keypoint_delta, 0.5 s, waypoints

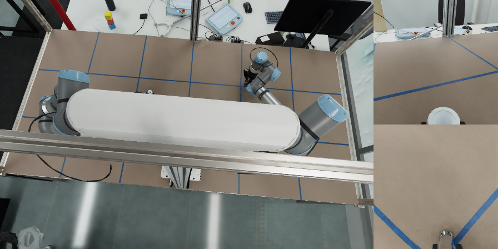R 488 1491 847, 0 100 0, 58 0 -82, 26. L -240 1466 728, 37 47 80, 91 0 -42, 42. Camera 1541, 2 95 32, 100 -2 0

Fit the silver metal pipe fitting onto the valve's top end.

R500471500514501478484501521 L500471500464501517536500483
